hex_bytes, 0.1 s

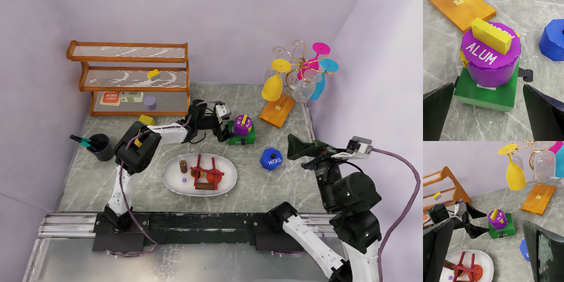R 298 556 319, -4 -5 100, 93 35 6, 89. L 126 863 557, 94 23 25, 26 -1 -97, 88. Camera 976, 4 87 48, 100 -5 0

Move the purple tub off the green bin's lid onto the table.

8008008008008008000007F07FD87C80080080001E
